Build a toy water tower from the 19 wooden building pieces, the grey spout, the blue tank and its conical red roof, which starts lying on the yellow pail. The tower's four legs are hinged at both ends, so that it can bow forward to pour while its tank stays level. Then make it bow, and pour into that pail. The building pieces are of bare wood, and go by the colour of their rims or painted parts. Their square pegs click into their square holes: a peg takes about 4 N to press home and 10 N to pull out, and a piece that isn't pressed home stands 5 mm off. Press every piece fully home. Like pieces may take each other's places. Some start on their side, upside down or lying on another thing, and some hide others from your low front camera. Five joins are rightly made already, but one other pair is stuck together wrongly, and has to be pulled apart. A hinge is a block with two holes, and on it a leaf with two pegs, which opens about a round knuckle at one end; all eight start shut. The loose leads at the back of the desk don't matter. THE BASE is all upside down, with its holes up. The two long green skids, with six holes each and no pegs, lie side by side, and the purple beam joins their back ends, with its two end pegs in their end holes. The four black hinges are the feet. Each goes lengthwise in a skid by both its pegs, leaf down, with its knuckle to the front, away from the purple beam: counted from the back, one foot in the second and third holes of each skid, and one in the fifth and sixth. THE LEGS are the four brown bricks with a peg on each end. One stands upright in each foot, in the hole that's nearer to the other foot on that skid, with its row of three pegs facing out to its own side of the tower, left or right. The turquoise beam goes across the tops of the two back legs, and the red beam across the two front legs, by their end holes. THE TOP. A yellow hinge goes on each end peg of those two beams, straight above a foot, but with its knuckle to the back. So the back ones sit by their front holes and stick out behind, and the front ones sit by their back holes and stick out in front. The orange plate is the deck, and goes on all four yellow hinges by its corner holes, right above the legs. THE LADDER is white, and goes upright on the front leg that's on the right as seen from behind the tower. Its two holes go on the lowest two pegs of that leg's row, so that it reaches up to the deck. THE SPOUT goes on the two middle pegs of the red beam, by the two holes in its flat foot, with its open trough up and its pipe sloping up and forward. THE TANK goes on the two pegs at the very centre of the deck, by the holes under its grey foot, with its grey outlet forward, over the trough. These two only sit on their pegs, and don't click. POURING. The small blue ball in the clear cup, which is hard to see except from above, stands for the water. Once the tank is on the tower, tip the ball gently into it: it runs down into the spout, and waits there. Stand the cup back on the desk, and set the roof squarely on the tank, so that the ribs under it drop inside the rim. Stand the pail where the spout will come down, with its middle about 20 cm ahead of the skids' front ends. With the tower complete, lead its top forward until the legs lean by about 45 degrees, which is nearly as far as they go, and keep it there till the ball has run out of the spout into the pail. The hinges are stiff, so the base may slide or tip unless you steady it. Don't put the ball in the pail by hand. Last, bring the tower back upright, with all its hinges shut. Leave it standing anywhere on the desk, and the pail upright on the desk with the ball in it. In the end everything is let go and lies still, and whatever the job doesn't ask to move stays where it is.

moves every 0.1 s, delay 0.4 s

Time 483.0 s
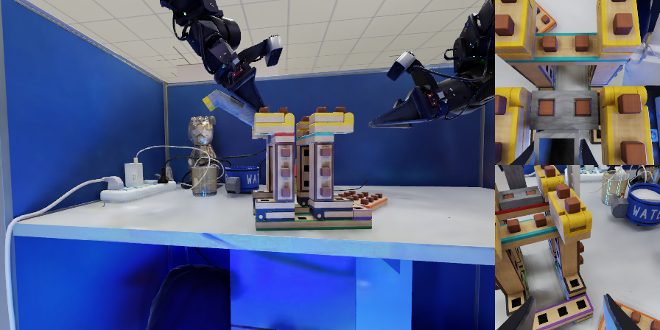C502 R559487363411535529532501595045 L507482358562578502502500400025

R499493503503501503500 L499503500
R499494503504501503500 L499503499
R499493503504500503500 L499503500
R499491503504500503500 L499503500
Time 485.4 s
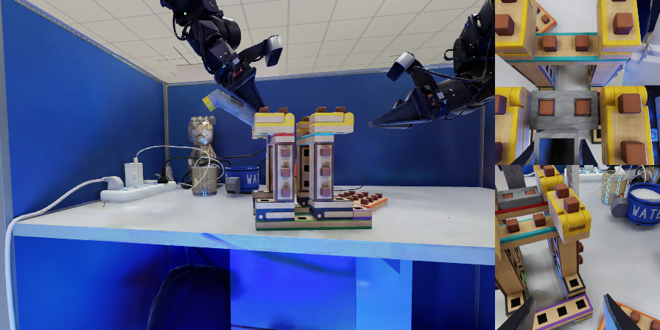C502 R559487363411535529532501595045 L507482358562579502502500400025

R499492503504500503500 L499502500499500501514
R499492503504500503500 L499502500500500500514
R499492503503500503500 L500501499500500500510
R499492503504500503500 L503495500
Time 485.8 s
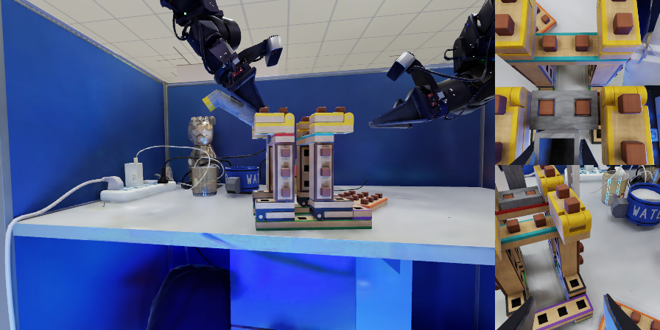C502 R559487363411535529532501595045 L507482358562579502502500400025

R499492503504501503500 L504492500501501497500
R499493503503501503500 L504493499501501497500
R499492503504500503500 L504494498500501497500
R499492503504500503500 L504494498500501497500
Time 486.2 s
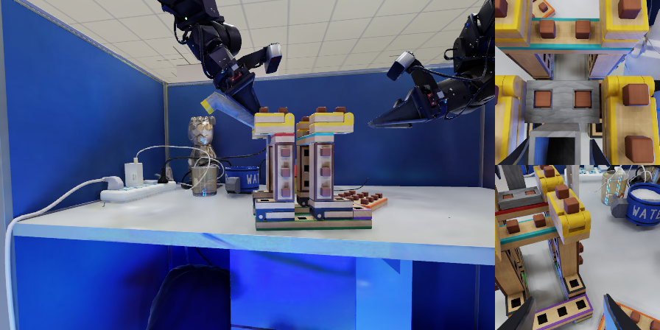C502 R559486363411535529532501595045 L505485358559581501503499400037

R499492503504500503500 L504494498500501497500
R499492504504501503500 L504494498501501497500
R499492504504501503500 L504494499501501497500
R499492503504500503500 L504493499501501497500
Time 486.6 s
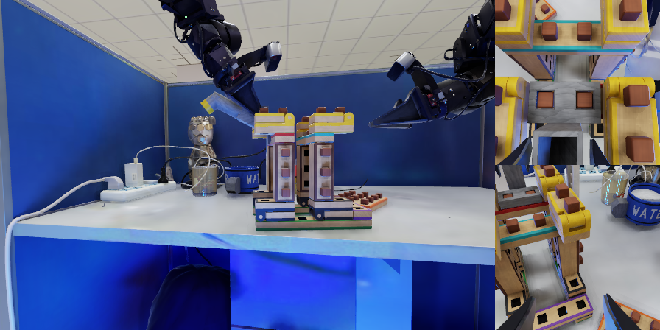C502 R559487363411535529532501595045 L505484358559581502503499400038

R499491503504500503500 L504492499501501497500
R499491503503500503500 L504492499501501497500
R499492503503500503500 L504492499501501497500
R499493503503501503500 L503493499501501497500
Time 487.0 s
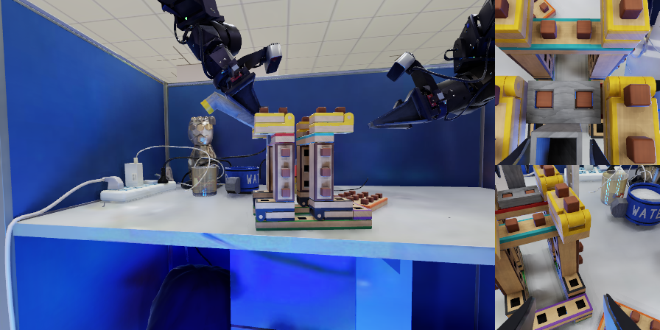C502 R559487363411535529532501595045 L505485358559581501503499400038

R499494503504501503500 L503493499500501497500
R499494503504500503500 L503493499500501497500
R499492503504500503500 L503493498500501497500
R499491503504500503500 L503495498
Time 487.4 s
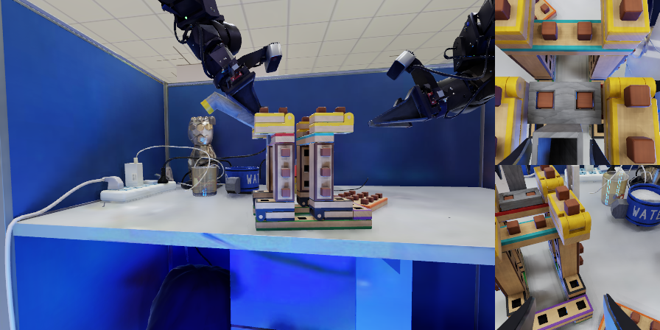C502 R559486363411535529531501595045 L505485358559581502503499400038

R499492504504500503500 L503495498
R499492504504501503500 L503495498
R499493503503501503500 L503495498
R499493503504500503500 L503495498
